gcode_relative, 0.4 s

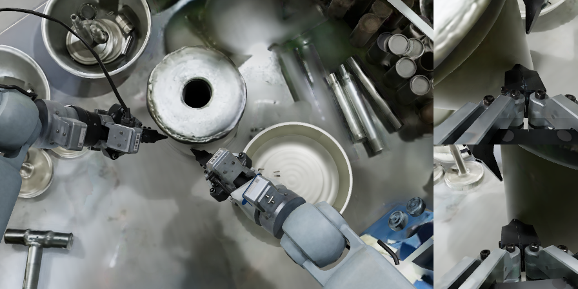R 407 -28 120, 61 54 -58, 67 -75 0, 0. L 441 23 136, -9 -72 -69, -90 35 -26, 0. Camera 256 -44 1160, 15 -3 -99, -17 -99 0

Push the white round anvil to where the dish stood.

T1 G91 G1 X3.1 Y-3.6 Z1.7 A-0.5 B-0.3 C-0.3 S0.0
T2 G91 G1 X2.0 Y-1.6 Z1.0 A0.7 B0.3 C-0.2 S0.5
